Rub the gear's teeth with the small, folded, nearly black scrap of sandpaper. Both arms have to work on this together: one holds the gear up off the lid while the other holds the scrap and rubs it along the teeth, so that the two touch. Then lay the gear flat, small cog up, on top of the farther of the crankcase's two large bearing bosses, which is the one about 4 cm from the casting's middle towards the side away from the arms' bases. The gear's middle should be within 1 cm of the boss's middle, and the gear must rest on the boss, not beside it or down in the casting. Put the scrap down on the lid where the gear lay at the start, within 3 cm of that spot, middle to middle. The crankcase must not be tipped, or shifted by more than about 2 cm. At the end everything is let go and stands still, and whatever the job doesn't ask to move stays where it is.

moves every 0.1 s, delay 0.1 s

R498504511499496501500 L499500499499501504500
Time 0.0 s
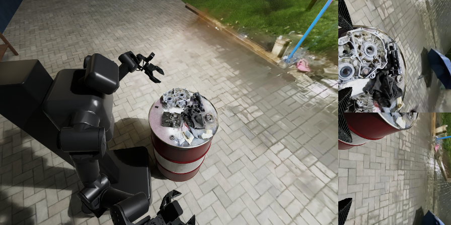C551 R526705276568559543553501415095e417696289 L494707489579557479477497403095e383692454

R495507522498493501500 L498501498497502507500
R492513539496488502493 L498499498496503512494
R489517550496485502493e478492485 L497501497494504516494
R487520557495482503489e478489479 L498499497494505518491
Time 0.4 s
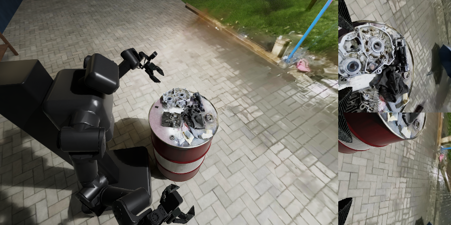C551 R524708287562561549563499422093e415696289 L492708488570567473475487404093e386687463

R482523555493481505492 L497500496493505520494
R485521559494481503490 L497499497493506520492
R487520559495481503493 L496500498492506520494
R486520559495481503491e508494484 L496501498492505521492
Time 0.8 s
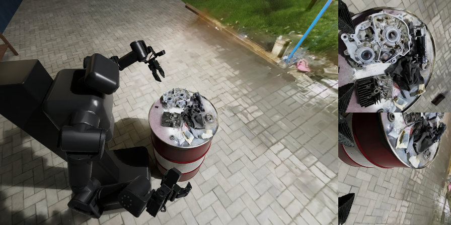C551 R519716310545568558581497442081e411693283 L490709486546579460474469409084e395672482

R487519558494481502493e514495484 L496501498493504521494
R486519558494481503491 L491507495496505520488
R488518559495481503493 L487513491499506520490
R489518559495481502491 L480524484507505513481e507459515
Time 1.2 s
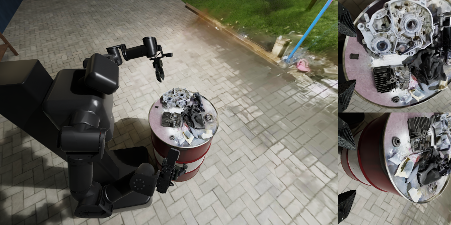C551 R513725334526574562594497465072e417692279 L487711483517584449479453414074e406657493

R489517558494481502493 L476532483515503505485e488469511
R490518558495482502491 L470538477520503498480e470489503
R492518558496483502494 L463546470524504495486e458506496
R492520558496486502493 L459551467527504492482e452522488
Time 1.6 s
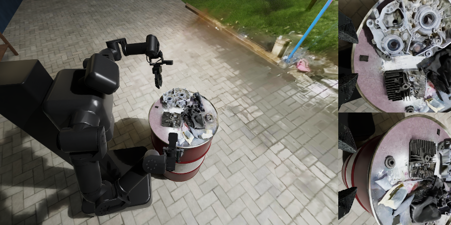C551 R508733357507579560600499491063e430693282 L481721478511591461478464409053e405650496

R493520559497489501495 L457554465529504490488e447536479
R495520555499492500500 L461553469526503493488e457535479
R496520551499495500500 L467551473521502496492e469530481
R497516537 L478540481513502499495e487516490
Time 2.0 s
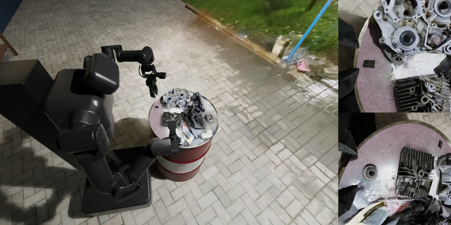C551 R505743379497582557600500504057e440695293 L472737471518598488473493404037e395657492

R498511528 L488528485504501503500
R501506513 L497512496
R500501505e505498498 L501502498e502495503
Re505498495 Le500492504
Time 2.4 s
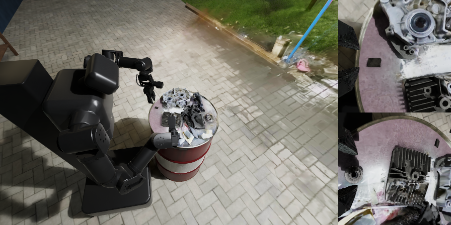C551 R504747388496582557600501506057e442696300 L468747466517598495472500404034e393662489

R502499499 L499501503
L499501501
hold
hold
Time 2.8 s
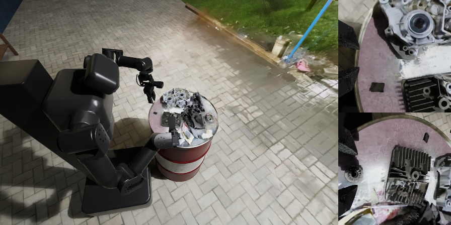C551 R505747388496582557600500506057e443696299 L468747466517599495472500404034e393660490

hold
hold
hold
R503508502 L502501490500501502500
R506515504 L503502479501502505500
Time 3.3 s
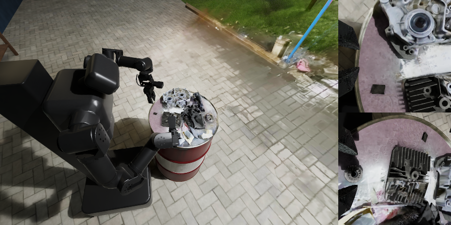C551 R505747389497582557600500506057e444696299 L468747466515599496472500404034e395661490

R505519504 L509502464501503507500e544514496
R504519503 L515502455502504509500e558504499
R502516501e506498496 L512507466503504508500
R501513499e506497493 L511512473502503506500
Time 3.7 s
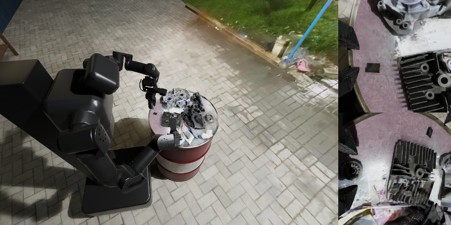C551 R507754391496582557600500506057e444696301 L469749451503600498468499405034e410666488

R502508496 L507515483500501503500
R500504498 L504516494e509498500
L501515499e504492505
L500512501
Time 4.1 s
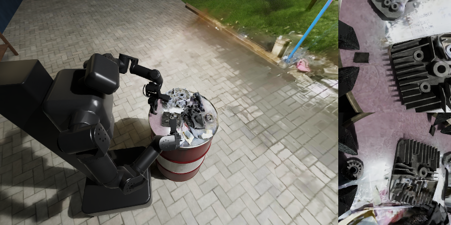C551 R507756390497582557600500506057e446695299 L471755446499600498467498406034e418668486

Re505497495 L500506499
Re505497495 L500502498
R502500498 L500501498
L500501498
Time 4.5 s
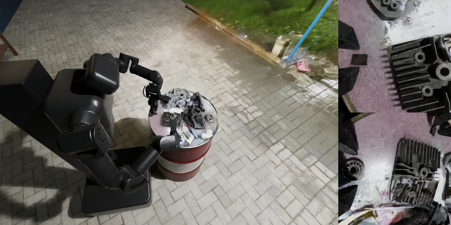C551 R507757390497582557600500506057e447695298 L471757446499600499467499406034e419667486

L500501498
hold
hold
hold
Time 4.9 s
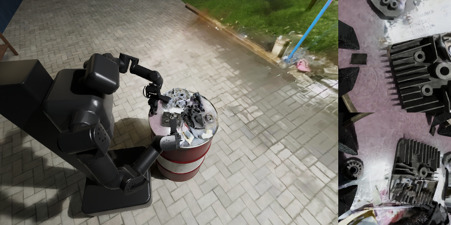C551 R507756390496582557600500506057e447695298 L471757446499600498467498406034e419668486

hold
hold
R500501500 L500501500
R500503500 L500502500
R500504500 L500503500
